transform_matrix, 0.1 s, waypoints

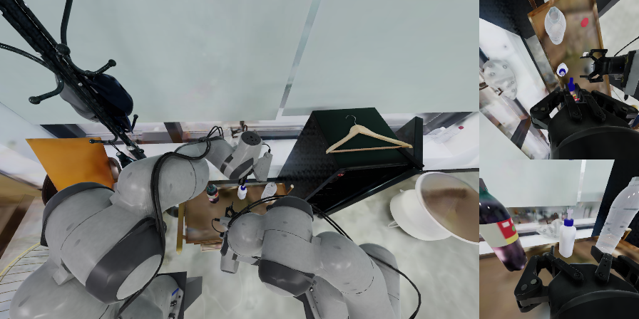R 384 -18 759, 94 -24 -26, -25 -97 0, 87. L 455 -28 938, 0 2 -100, -93 37 0, 21. Camera 98 48 1737, 51 -7 -86, -7 -100 4
right matrix: 0.248 -0.249 0.936 0.384 -0.061 -0.968 -0.242 -0.018 0.967 0.003 -0.255 0.759; gripper: 0.087
left matrix: -0.368 -0.930 0.004 0.455 -0.930 0.368 0.017 -0.028 -0.017 0.003 -1.000 0.938; gripper: 0.021

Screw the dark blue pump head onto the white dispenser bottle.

right matrix: 0.255 -0.249 0.934 0.384 -0.065 -0.968 -0.240 -0.018 0.965 0.001 -0.264 0.761
left matrix: -0.140 -0.990 -0.002 0.463 -0.990 0.140 -0.002 -0.035 0.002 0.002 -1.000 0.932; gripper: 0.000
